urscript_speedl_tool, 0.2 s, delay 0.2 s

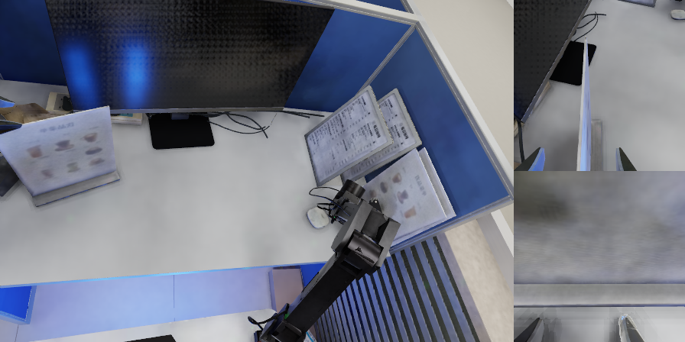R 613 863 395, 75 66 10, 15 -1 -99, 49. L -286 532 365, 73 51 46, 52 2 -85, 45. Camera 878, 25 82 51, 96 -30 0

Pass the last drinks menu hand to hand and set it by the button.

speedl(in_tool([-0.017, 0.007, -0.284, 0.56, -0.36, -0.78]), a=5) # right
rq_move(109) # right
speedl(in_tool([-0.116, -0.003, 0.067, 0.00, 0.00, 0.00]), a=5) # left
rq_move(122) # left
